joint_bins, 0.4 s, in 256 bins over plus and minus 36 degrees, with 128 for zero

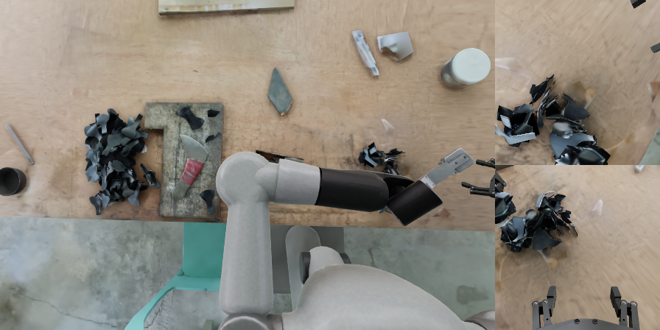R joints -50 57 51 -103 27 17 74, 299 -402 134, 39 58 -71, 82 -57 -3, 69. L joints -77 0 92 -97 -144 39 65, 258 -181 114, 7 -34 -94, -78 -60 16, 50. Camera 301 192 855, 4 8 -100, -1 -100 -8

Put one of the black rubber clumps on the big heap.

128 128 128 128 128 128 128 255 124 131 116 121 114 131 142 159
